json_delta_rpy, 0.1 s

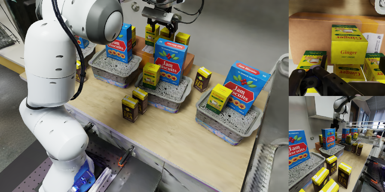R 685 0 246, 14 4 -99, -6 100 3, 88. Camera -161 -398 790, 59 34 -73, 52 -85 2

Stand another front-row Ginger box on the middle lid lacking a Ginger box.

{"arm": {"position": {"x": -0.1, "y": -0.2, "z": 0.3}}}
